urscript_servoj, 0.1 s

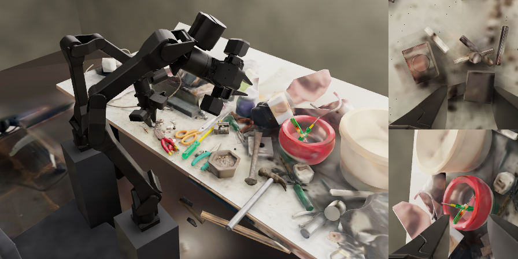R joints -20 65 97 -66 0 68, 267 -314 401, 78 -28 -56, -62 -17 -77, 24. L joints -2 91 46 -39 10 57, 266 183 14, 10 -18 -98, -86 -51 0, 25. Camera -316 -891 872, 48 65 -59, 81 -59 0
servoj([-0.3446, 1.1360, 1.6918, -1.1576, -0.0015, 1.1943]) # right
rq_move(183) # right
servoj([-0.0306, 1.5920, 0.8082, -0.6737, 0.1705, 0.9935]) # left
rq_move(182) # left

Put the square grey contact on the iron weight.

rq_move(181) # right
servoj([-0.0312, 1.5711, 0.8329, -0.7198, 0.1701, 0.9940]) # left
rq_move(255) # left
